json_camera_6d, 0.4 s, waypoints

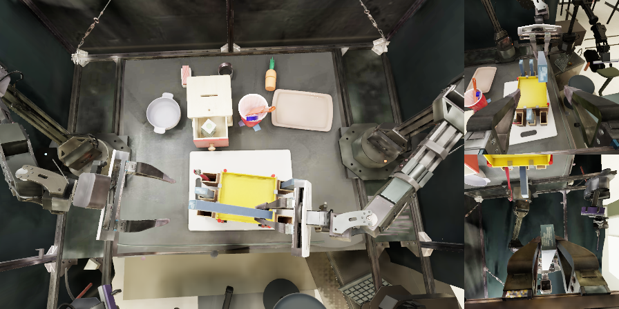R 60 132 588, -86 4 51, -11 96 -25, 16. L -123 86 501, 92 18 36, -9 96 -25, 65. Camera 925, 0 -25 -97
{"right": {"position": [0.060, 0.132, 0.588], "rotation": [0.500, 0.272, 0.822, -0.107, 0.961, -0.253], "gripper": 0.016}, "left": {"position": [-0.123, 0.086, 0.501], "rotation": [0.392, -0.200, -0.898, -0.091, 0.963, -0.254], "gripper": 0.065}}

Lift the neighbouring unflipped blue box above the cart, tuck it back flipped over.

{"right": {"position": [0.060, 0.132, 0.588], "rotation": [0.500, 0.272, 0.822, -0.106, 0.962, -0.253], "gripper": 0.010}, "left": {"position": [-0.088, 0.094, 0.514], "rotation": [0.385, -0.201, -0.901, -0.099, 0.961, -0.257], "gripper": 0.048}}
